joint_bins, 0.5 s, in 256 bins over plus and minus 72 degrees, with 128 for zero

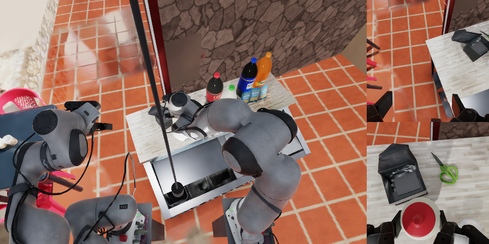R joints 38 12 -7 -130 -20 162 35, 531 22 171, 37 8 -92, 24 -97 2, 56. L joints 5 -63 6 -162 3 126 9, 345 361 391, 45 1 -89, -2 -100 -2, 88. Camera -99 -12 1135, 52 -1 -85, -5 -100 -2

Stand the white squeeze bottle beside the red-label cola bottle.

126 136 118 139 127 121 148 45 128 128 128 128 128 128 128 255
